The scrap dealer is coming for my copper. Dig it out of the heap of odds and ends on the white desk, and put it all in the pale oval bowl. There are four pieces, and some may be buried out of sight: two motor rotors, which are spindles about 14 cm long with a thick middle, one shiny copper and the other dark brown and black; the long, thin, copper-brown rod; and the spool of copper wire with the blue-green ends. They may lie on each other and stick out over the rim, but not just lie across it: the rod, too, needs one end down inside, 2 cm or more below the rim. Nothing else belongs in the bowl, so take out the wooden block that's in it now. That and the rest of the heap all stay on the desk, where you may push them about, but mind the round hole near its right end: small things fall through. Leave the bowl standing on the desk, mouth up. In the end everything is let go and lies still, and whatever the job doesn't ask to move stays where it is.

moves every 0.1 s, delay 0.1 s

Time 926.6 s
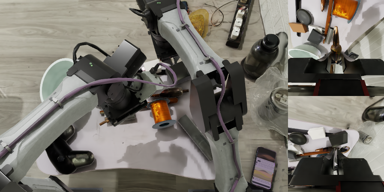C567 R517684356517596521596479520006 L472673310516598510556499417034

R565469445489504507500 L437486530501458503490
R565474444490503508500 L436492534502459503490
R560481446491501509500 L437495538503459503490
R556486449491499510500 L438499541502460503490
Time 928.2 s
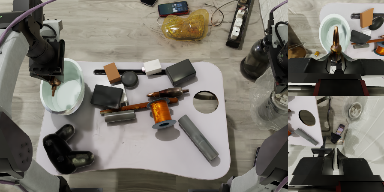C567 R579664320505599508599494509006 L428674336500598518600501498034

R489498495498499506500 L498498503
R492498497499499504500 L499499502
R496498499
hold
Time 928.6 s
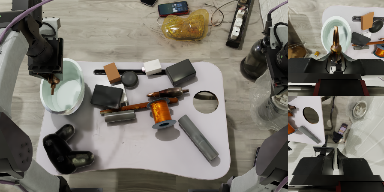C567 R576664319500600507599499510006 L428673337498598519600502500034

hold
hold
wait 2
L499511499
L498522499499501501490
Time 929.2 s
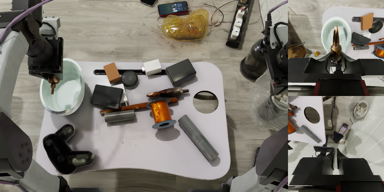C567 R576664319500600507599500510006 L428673337498598520600502500034

L497540497
L495553494497501502490
L494555495498502502490
L493551499499502503490
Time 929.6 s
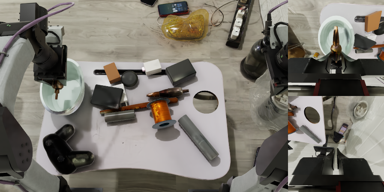C567 R576664319500600507599500510006 L428686335498598517600502500034

L494542502
L494535502
L495530499
L496528496500502501490
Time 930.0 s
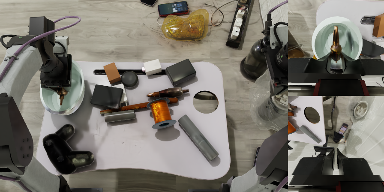C567 R576664319500600507599500510006 L427696337496598519600504500034

L496529494
L496531493
L496524494
L497517494
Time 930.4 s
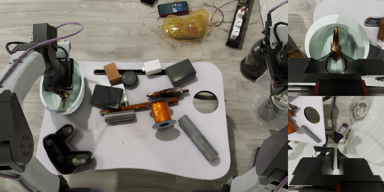C567 R576664319500600507599500510006 L427702337496598520600504500034

L497511494
L497509494
L497509492498502501490
L497510491497502501490
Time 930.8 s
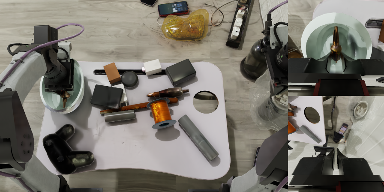C567 R576664319500600507599500510006 L426703337496598521600504500034

L497508491497502501514
L498505494498501500513
L499502497499501500512
L500503496
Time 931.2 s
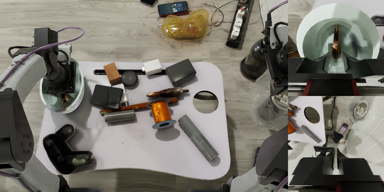C567 R576664319500600507599500510006 L426704336496598520600505498045

L501503495
L501502496
L501501497
L501500498
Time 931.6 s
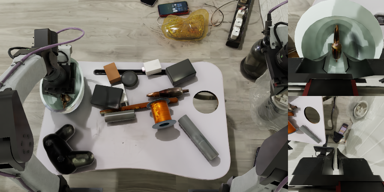C567 R576664319500600507599499510006 L426705336496598519600505498045

L501500498
L501500498
L501500498
L501500498
L501500498
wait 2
L501488499
L501475499
L501451500499509499500
L501427504501519497500
L509414504502529496500
L519413497500534494500
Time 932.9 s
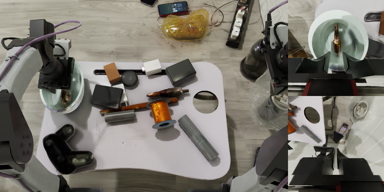C567 R576664319500600507599499510006 L425690339498598520599505486045

L544436489497538494500
L566458486495539493500
L586478484494540493500
L590486488495537492500
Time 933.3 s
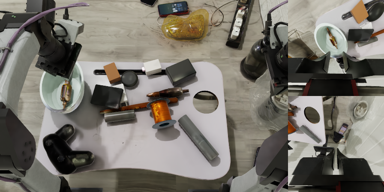C567 R576664319500600507599499510006 L440675338508598517587502451045

L587491494496534493500
L585496497496532493500
L585498497495531493495
L586497496496531493495
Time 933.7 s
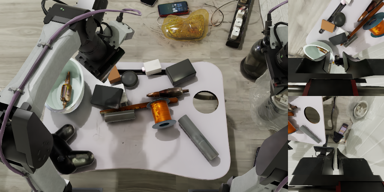C567 R576664319500600507599499510006 L467674339517598511565497424044

L585498495496532493495
L584501493496533493500
L571516492495534494500
L558531490494535495500
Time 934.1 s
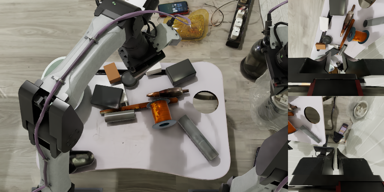C567 R576664319500600507599499510006 L494675341525597504536494407040

L536538489494529496500
L522538491496525495500
L515522495498516494500
L513511498500511494500
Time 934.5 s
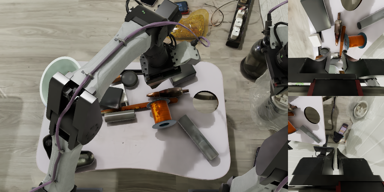C567 R576664319500600507599499510006 L499688337523597490513487402040

L515502502501506494500
L514501500500504495500
L513501499499503495500
L512501499499503495500
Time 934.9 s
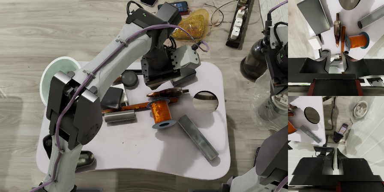C567 R576664319500600507599499510006 L500688338525596491509489401040

L511501499500503496500
L509501499500502497500
L506501500
L503501500
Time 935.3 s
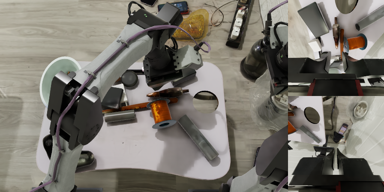C567 R576664319500600507599499510006 L503688337528596490506488401040

hold
L499499501
L499498501
L499498501
L499498501
L499498501
L499498501
L499498501
L499498501
L499498501
L499498501
L500499501
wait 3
L504508500501499501500
L509518500
L514528500501499502500
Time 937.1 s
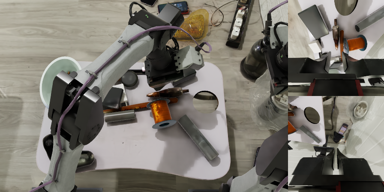C567 R576664319500600507599499510006 L504689338529595491506489401040

L516539497500498504500
L511543494499498505500
L505541495499497506500
L500533497499497505500
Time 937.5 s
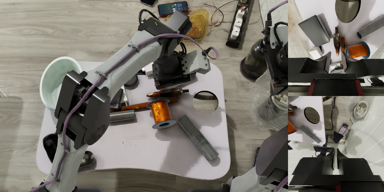C567 R576664319500600507599499510006 L509697337529595491505490401040

L498529500500497504500
L496528498499497504500
L495529497498498504500
L495527498498498504500
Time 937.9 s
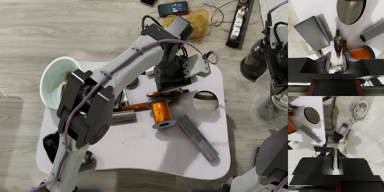C567 R576664319500600507599499510006 L510701338529595493505491401040

L494526498498498504500
L494522497498498505500
L494520497498498505500
L494519497498498505500
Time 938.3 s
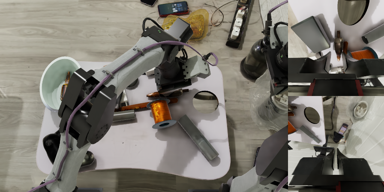C567 R576664319500600507599499510006 L510702339529595493506491401040

L494519497498498505500
L494519497498498505500
L494519497498498504500
L494518497499498504500
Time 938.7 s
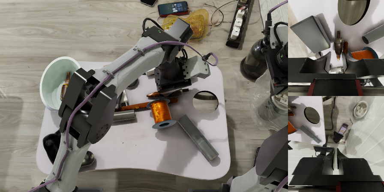C567 R576664319500600507599499510006 L510704339528596493506490401040

L495513498499499503500
L498502499
hold
hold
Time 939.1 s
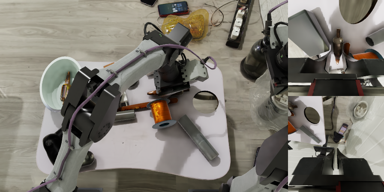C567 R576664319500600507599499510006 L509707338526596492508490401040

L499499499500500501460
L499499499500500501460
L499499499500500500474
L498499498500500501473
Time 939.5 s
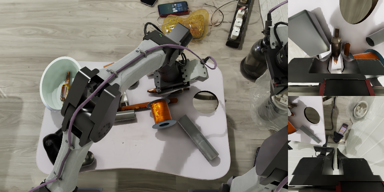C567 R576664319500600507599499510006 L509707338526596492508490401027

L499499499500500500473
L499499499
L499499499
L499499499
L499499499
L499499499
L499499499
L499499499
L498499499
L498490499
L497480499
L496468500500496500490
L496455501501492500490
L495436503501484499490
L497419505502478497490
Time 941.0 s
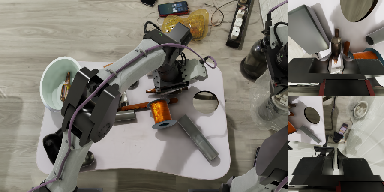C567 R576664319500600507599499510006 L508705338523597492513489402027

L495408505504473495490
L489403502504470495490
L470410499504466495490
L454417499504462495490
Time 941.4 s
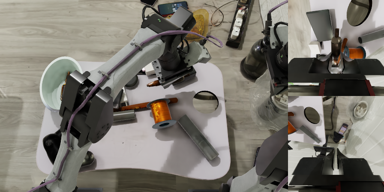C567 R576664319500600507599499510006 L508688340524597500537491408027

L433436498505461495490
L421455497505460495490
L418470499506462495490
L425475507509463494490
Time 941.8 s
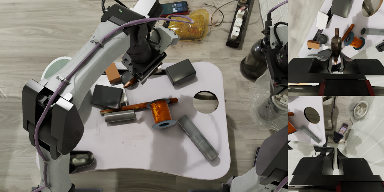C567 R576664319500600507599499510006 L482679336519598506571490430027

L431476514513464493490
L431476514514465493490
L430475513515466494490
L428475513515466495490
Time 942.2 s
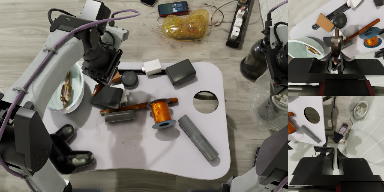C567 R576664319500600507599499510006 L457681335515598515592491461027

L432476513515468497490
L436478513514470497490
L450478513513477498490
L462477512513482498490
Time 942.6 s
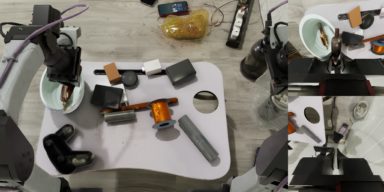C567 R576664319500600507599499510006 L435682335509597522599492494027

L480475512513490499490
L492474511512495499490
L498473510512498499490
L498473510512499499490
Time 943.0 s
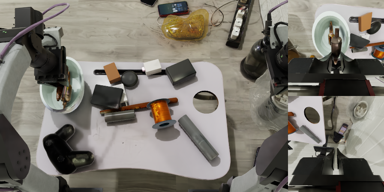C567 R576664319500600507599499510006 L430682336507597523600492501027

L498473510512499499490
L498473510512499499490
L499476509511499499490
L500482508508500499490
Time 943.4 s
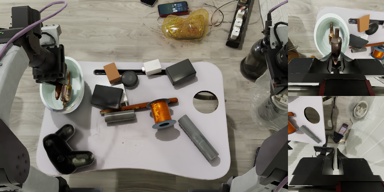C567 R576664319500600507599499510006 L430678336506595529600493502027

L501490507505500499490
L501496506
L501497505
L501497505
